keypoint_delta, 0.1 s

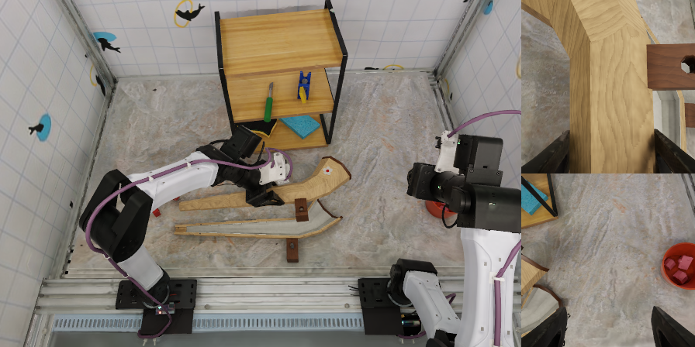R 322 679 365, 1 79 62, 98 11 -14, 60. L 16 840 413, 68 73 -5, 2 -9 -100, 54. Camera 951, -3 87 49, 100 4 0

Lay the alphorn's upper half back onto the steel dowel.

R505505506506514489514509479 L487504492495507517501497492
